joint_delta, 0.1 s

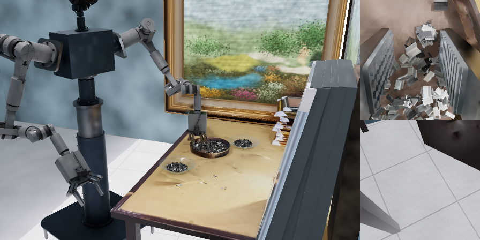R joints -98 94 115 -111 26 59 -7, 597 -435 90, 73 1 -68, -1 -100 -3, 80. L joints 47 91 -65 -71 -31 97 19, 511 311 22, 1 0 -100, -88 -48 -1, 31. Torso joints 154. Base. Camera 1623 -1142 847, -61 72 -34, 76 65 0

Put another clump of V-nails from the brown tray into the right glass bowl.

L501500500496498506499501 B500500500
